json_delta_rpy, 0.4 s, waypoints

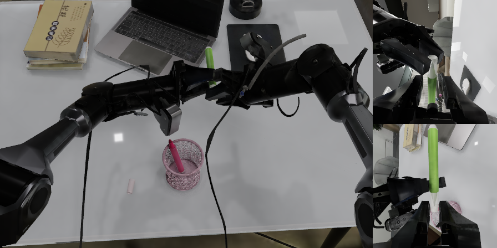R 404 -127 197, 30 67 -68, 5 -72 -69, 13. L 444 -113 195, 20 -98 -6, 12 9 -99, 30. Camera -5 -23 773, 52 -6 -85, -8 -100 1

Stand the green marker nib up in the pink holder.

{"right": {"position": {"x": 0.8, "y": -1.1, "z": 0.2}, "rotation": {"roll": 0.0, "pitch": -0.1, "yaw": -0.1}, "grip": 0.00}, "left": {"position": {"x": 1.5, "y": -1.7, "z": 1.3}, "rotation": {"roll": -0.4, "pitch": 0.5, "yaw": -0.1}, "grip": 0.00}}
